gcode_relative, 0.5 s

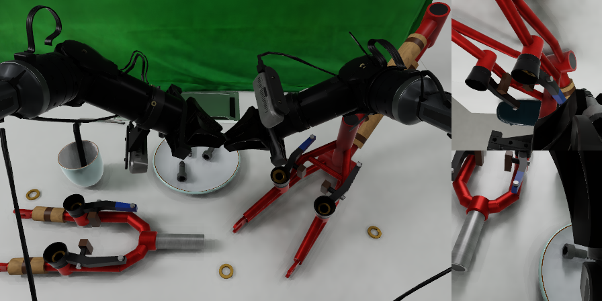R 405 15 143, -2 83 -55, 98 12 15, 12. L 400 44 160, 13 -80 -59, 98 18 -4, 20. Camera 33 40 536, 67 -3 -75, 0 -100 3

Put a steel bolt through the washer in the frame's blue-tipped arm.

T1 G91 G1 X0.0 Y0.0 Z0.0 A0.0 B0.0 C0.0 S0.0
T2 G91 G1 X-0.1 Y-0.5 Z-1.6 A0.2 B0.4 C0.0 S35.3
